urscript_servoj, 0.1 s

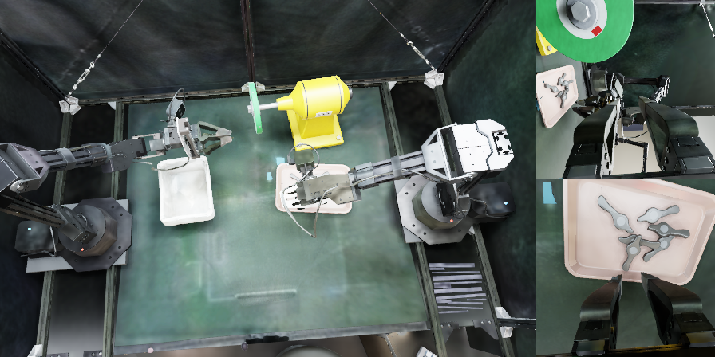R joints -1 7 23 -13 61 90, 45 -129 57, 18 -7 -98, 11 -99 9, 25. L joints 41 -2 52 -135 59 60, 179 75 220, 8 -100 0, 5 0 100, 24. Camera -221 -6 1044, 32 -1 -95, -7 -100 -1
servoj([-0.0103, 0.1279, 0.4018, -0.2295, 1.0671, 1.5654]) # right
rq_move(152) # right
servoj([0.7167, -0.0407, 0.9039, -2.3554, 1.0217, 1.0556]) # left
rq_move(156) # left

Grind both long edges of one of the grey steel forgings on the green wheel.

servoj([0.0138, 0.1448, 0.4034, -0.2630, 1.0633, 1.8037]) # right
rq_move(158) # left
